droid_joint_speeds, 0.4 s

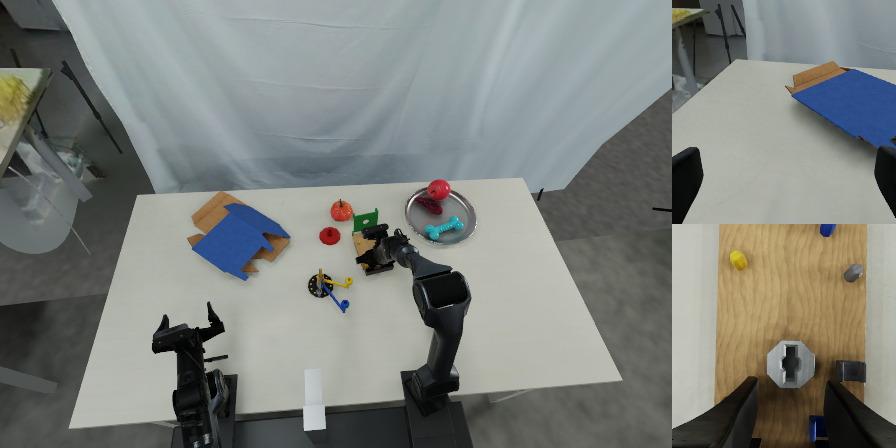R joints -13 110 -61 0 27 0, 392 -186 41, 33 8 -94, 22 -98 -1, 37. L joints 14 1 -1 -1 21 2, 170 334 171, 92 30 -25, 31 -95 -2, 100. Camera -149 -11 1054, 56 -4 -83, -3 -100 3

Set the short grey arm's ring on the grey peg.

[0.00, -0.10, 0.02, 0.00, 0.08, 0.00, 0.62, 0.00, 0.00, 0.00, 0.00, 0.00, 0.00, 0.00]
